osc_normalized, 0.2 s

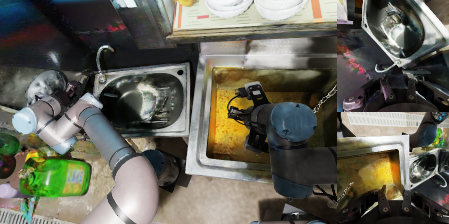R 256 38 269, 23 36 -90, -10 93 34, 50. L 153 713 227, 65 27 -71, -75 42 -52, 55. Camera 0 1 1023, 23 33 -91, 41 -89 -22

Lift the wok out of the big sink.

[-0.014, 0.069, -0.025, 0.030, 0.021, 0.012, -0.15, -0.037, 0.045, -0.030, -0.028, -0.023, 0.064, -0.25]
